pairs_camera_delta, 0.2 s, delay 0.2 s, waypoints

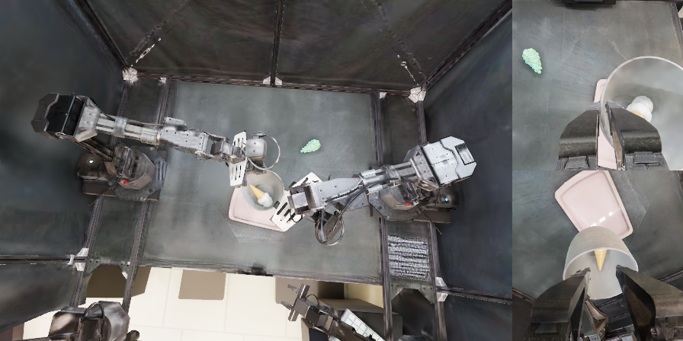R 76 85 771, -16 17 97, -66 71 -23, 24. L 22 -2 854, 71 28 64, -6 93 -35, 5. Camera 1058, 1 -29 -96

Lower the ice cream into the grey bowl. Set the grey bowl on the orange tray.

R: position x=+1 y=+3 z=-1 rotation rx=+0.6 ry=+0.0 rz=-0.9 grip=+1 | L: position x=+0 y=+0 z=+1 rotation rx=+0.2 ry=+0.0 rz=+0.3 grip=-5
